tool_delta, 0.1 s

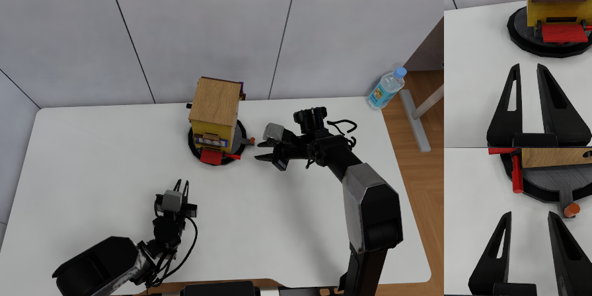R 105 782 355, -75 63 22, 27 0 96, 35. L -114 799 261, 15 20 97, 99 3 -16, 18. Camera 879, -1 91 42, 100 1 0

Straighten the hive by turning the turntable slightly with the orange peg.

R491527505496501504501 L518470482503499500501
